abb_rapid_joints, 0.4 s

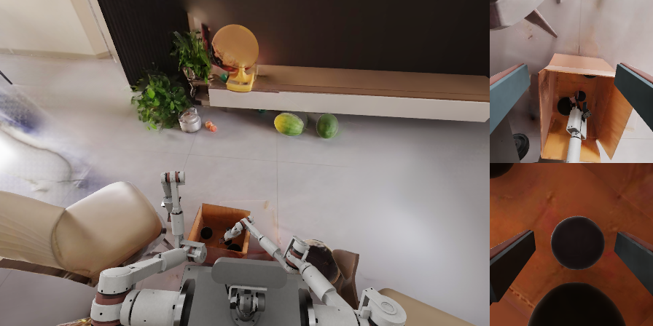R joints 149 -115 -159 -15 55 55 8, 507 132 44, 16 25 -96, 53 -84 -14, 77. L joints -124 -107 92 -112 26 145 -80, 458 379 412, -1 3 -100, 100 2 0, 78. Camera -102 10 1478, 67 3 -74, 7 -100 3
T_ROB_R: MoveAbsJ [148.7,-114.6,-158.8,-15.5,55.2,54.9,7.8], vmax, fine, tool0;
T_ROB_R: g_MoveTo 77.0;
T_ROB_L: MoveAbsJ [-123.5,-107.1,91.6,-112.0,26.3,144.6,-80.2], vmax, fine, tool0;
T_ROB_L: g_MoveTo 78.1;

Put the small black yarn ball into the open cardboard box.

T_ROB_R: MoveAbsJ [149.3,-113.5,-157.6,-18.2,56.6,58.4,6.1], vmax, fine, tool0;
T_ROB_R: g_MoveTo 77.9;
T_ROB_L: MoveAbsJ [-123.4,-107.3,91.8,-112.3,26.5,144.8,-80.3], vmax, fine, tool0;
